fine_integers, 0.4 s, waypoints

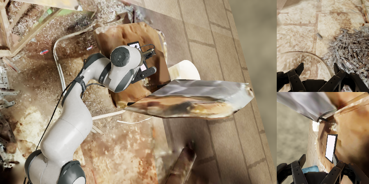R 597 -792 596, 13 -88 -45, -14 43 -89, 81. L 349 475 404, 49 2 -87, 1 -100 -2, 89. Camera 324 166 1376, 10 -74 -67, -26 -67 70
59685,-79211,59632,-2917,26289,-16269,8117,34949,47506,40375,-30224,-10,-7839,8920

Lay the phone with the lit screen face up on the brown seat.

59711,-79135,60139,-2884,26399,-16226,8908,34948,47508,40376,-30223,-10,-7839,8920
